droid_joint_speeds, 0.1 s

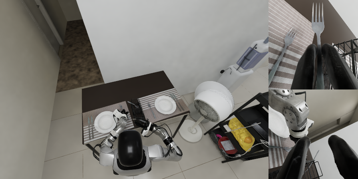R joints 2 -52 11 -24 -8 -33 15, 239 -54 220, 49 86 10, 34 -30 89, 28. L joints -33 15 -38 0 -80 -11 62, 391 52 113, 87 0 -49, 36 -67 65, 5. Camera -123 -26 1061, 62 -4 -79, -9 -100 -3

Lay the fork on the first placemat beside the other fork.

[0.00, 0.02, 0.00, 0.06, -0.05, -0.12, -0.04, 0.59, -0.14, -0.03, -0.18, 0.29, 0.06, 0.21, 0.03, 1.00]
